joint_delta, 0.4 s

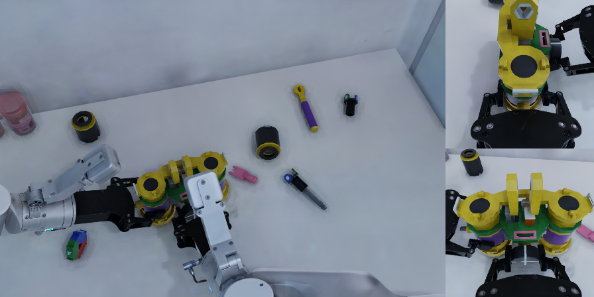R joints 54 28 -88 -97 80 4 -59, 531 -24 47, 85 16 -50, 18 -98 0, 36. L joints -59 23 64 -42 -34 -1 -61, 568 44 45, 15 -85 -50, -98 -18 1, 46. Camera 205 -3 744, 53 -12 -84, -21 -98 0

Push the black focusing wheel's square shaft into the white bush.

R502495502510501502507464 L500500500500500500500454
